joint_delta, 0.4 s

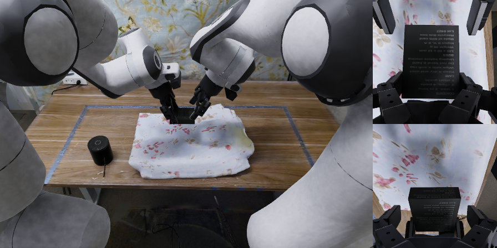R joints 15 0 0 -135 42 135 31, 479 -35 219, -1 49 -87, -100 0 1, 85. L joints -10 1 -9 -135 -33 139 50, 478 28 199, -1 -37 -93, -100 0 1, 67. Camera -180 -13 766, 73 0 -68, 1 -100 1

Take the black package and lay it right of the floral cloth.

R506522507501518521483500 L500500500500500501500460
